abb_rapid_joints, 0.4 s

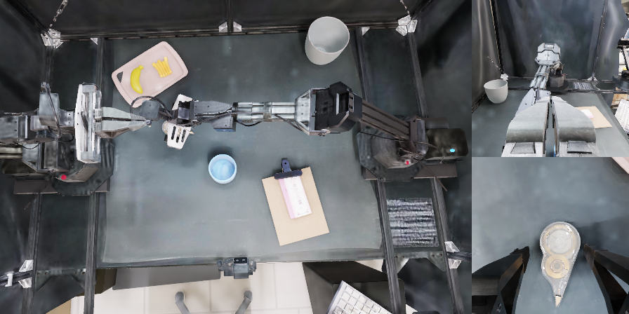R joints -7 53 -40 -4 47 8, 94 193 20, 11 46 -88, 97 -23 0, 61. L joints 4 -63 64 3 -1 -4, 12 192 341, 4 -100 -2, -100 -4 3, 0. Camera -175 12 897, 19 -1 -98, -4 -100 0
T_ROB_R: MoveAbsJ [-6.9,53.4,-39.8,-4.0,47.2,7.6], vmax, fine, tool0;
T_ROB_R: g_MoveTo 61.0;
T_ROB_L: MoveAbsJ [3.7,-62.7,64.2,3.4,-0.6,-4.0], vmax, fine, tool0;
T_ROB_L: g_MoveTo 0.0;

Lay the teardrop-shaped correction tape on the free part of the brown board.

T_ROB_R: MoveAbsJ [-6.9,53.3,-38.7,-4.1,46.8,7.6], vmax, fine, tool0;
T_ROB_R: g_MoveTo 61.5;
